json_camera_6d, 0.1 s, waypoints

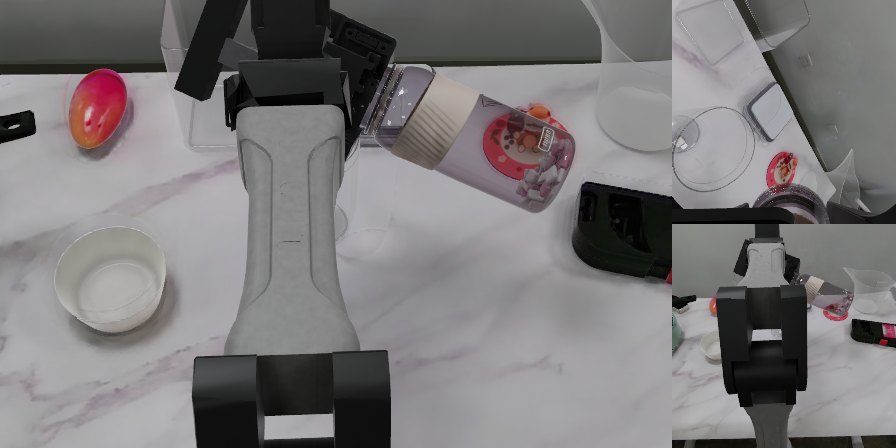R 32 -119 801, 14 -24 96, 40 -88 -27, 66. Camera 813, 0 -58 -81
{"arm": {"position": [0.032, -0.119, 0.801], "rotation": [-0.908, -0.417, 0.026, 0.395, -0.877, -0.275], "gripper": 0.066}}

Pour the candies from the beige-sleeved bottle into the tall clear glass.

{"arm": {"position": [0.021, -0.113, 0.814], "rotation": [-0.928, -0.300, 0.222, 0.249, -0.941, -0.231], "gripper": 0.025}}
